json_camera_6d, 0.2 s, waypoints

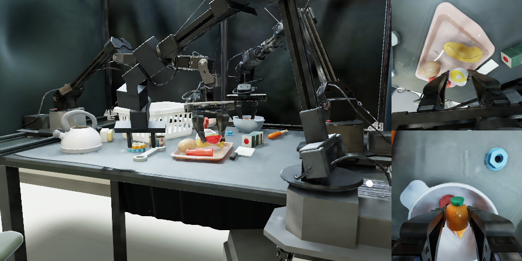R 200 -34 1388, 1 100 2, -97 0 23, 26. L 49 25 1056, 7 100 3, 92 -8 37, 45. Camera 248, -1 -98 -17
{"right": {"position": [0.200, -0.034, 1.388], "rotation": [-0.229, 0.022, -0.973, -0.973, 0.003, 0.229], "gripper": 0.026}, "left": {"position": [0.049, 0.025, 1.056], "rotation": [-0.376, -0.001, 0.927, 0.924, -0.078, 0.375], "gripper": 0.045}}

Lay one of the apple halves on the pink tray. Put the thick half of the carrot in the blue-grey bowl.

{"right": {"position": [0.203, -0.022, 1.387], "rotation": [-0.221, 0.012, -0.975, -0.975, 0.017, 0.221], "gripper": 0.000}, "left": {"position": [0.050, 0.047, 1.067], "rotation": [-0.368, -0.027, 0.930, 0.927, -0.087, 0.364], "gripper": 0.000}}
